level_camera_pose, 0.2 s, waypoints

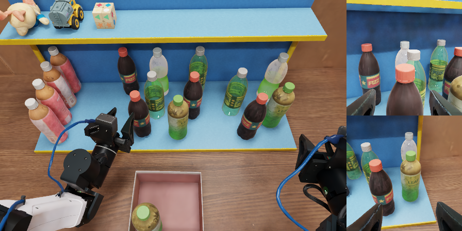R 308 461 244, 8 28 96, 100 0 -8, 51. L -142 520 358, 31 -10 95, 95 0 -31, 51. Camera 741, -1 83 56, 100 1 0
R577615311508528596600500492051 L465630339531490595595500469051

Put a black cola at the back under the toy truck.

L467631345531490595595500469051
